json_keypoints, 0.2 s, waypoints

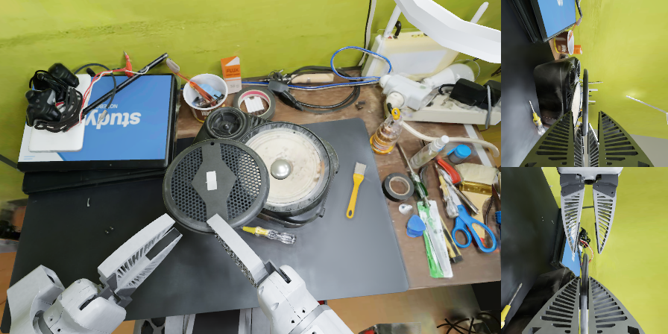R 483 -21 173, 73 67 -12, 14 2 99, 12. L 472 54 178, 78 -61 -12, 14 -2 99, 44. Camera 363 -97 652, 42 6 -91, 4 -100 -4
{"right": {"points": [394.8, -101.4, 187.5, 480.6, -21.6, 157.2, 485.2, -20.9, 188.7]}, "left": {"points": [378.2, 128.2, 192.4, 476.2, 53.8, 209.1, 467.3, 55.2, 146.1]}}

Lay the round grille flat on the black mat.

{"right": {"points": [394.8, -101.4, 187.4, 481.1, -21.5, 160.7, 484.7, -21.0, 185.2]}, "left": {"points": [397.8, 114.1, 189.8, 495.2, 39.6, 200.6, 487.5, 41.7, 146.7]}}
